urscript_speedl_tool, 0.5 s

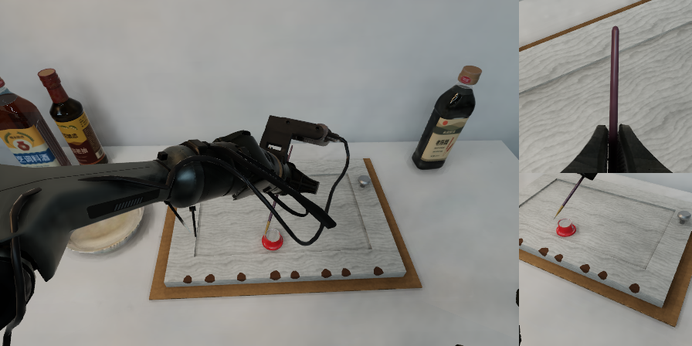R 236 341 111, -46 45 77, 86 0 51, 99. L 35 420 396, 26 75 60, 92 0 -40, 4. Camera 540, -1 72 70, 100 2 0

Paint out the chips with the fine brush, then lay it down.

speedl(in_tool([0.000, 0.000, 0.000, 0.00, 0.00, 0.00]), a=5) # right
rq_move(0) # right
speedl(in_tool([-0.084, -0.111, -0.051, 0.17, -0.10, -0.22]), a=5) # left
rq_move(255) # left
